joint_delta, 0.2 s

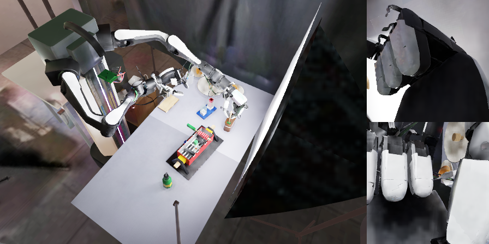R joints -24 -105 48 -130 -47 -26, 378 186 215, 75 13 -65, -10 -95 -30, 29, tips 33 97 72, 35 42 77, 22 74 4, 40 70 -7, 51 71 -24. L joints 31 -81 126 36 -19 -29, 653 212 121, 9 -96 -26, 100 10 0, 5, tips 36 -85 79, 35 -52 79, 20 -70 21, 33 -71 6, 48 -69 -7. Camera 799 -554 1161, -28 49 -83, 87 50 0

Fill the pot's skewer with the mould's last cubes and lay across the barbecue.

R452481541449498538507t500499500i500501500 L450546446561532473495t500500500i500500500
